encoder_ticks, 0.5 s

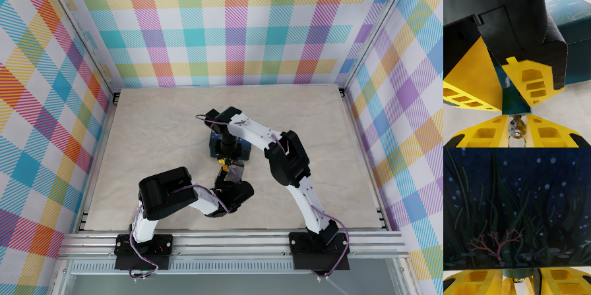R joints 44 134 116 -77 -6 51, 305 3 64, -14 2 -99, -14 -99 0, 24. L joints -68 115 44 28 -62 -20, 276 5 57, 95 0 -31, -10 -95 -31, 13. Camera -165 9 966, 51 2 -86, -1 -100 -3
2548,3575,3365,1174,1976,2626,24,1278,3355,2552,2368,1341,1824,13

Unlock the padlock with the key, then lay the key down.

2548,3578,3370,1170,1981,2624,8,1296,3289,2473,2429,1456,1702,0
